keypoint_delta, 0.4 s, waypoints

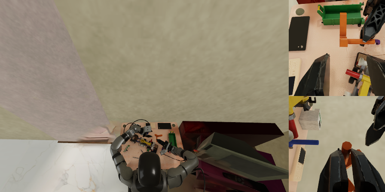R 139 1014 341, -85 1 52, -3 -100 -3, 9. L 82 962 378, 81 58 0, -2 4 -100, 40. Camera 1145, 2 77 64, 100 -2 0

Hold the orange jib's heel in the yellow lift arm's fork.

R500500500500491500500509500 L535527503502497512502498487
